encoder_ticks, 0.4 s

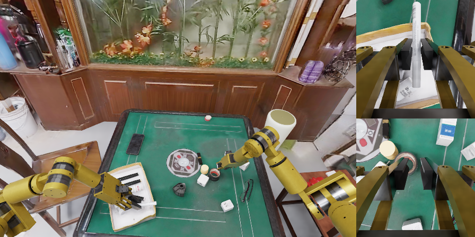R joints -36 65 57 -84 33 99 31, 598 -231 102, 42 8 -91, 18 -98 -1, 19. L joints 36 60 -35 -113 -62 85 -4, 384 153 103, 11 -50 -86, -98 -19 -1, 13. Camera -24 -21 975, 74 2 -67, 6 -100 3
1638,2790,2695,1087,2419,3174,2398,19,2461,2734,1653,761,1348,3010,2002,13

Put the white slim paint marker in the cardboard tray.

1638,2790,2695,1087,2419,3174,2398,20,2598,2689,1632,745,1433,2952,2033,0
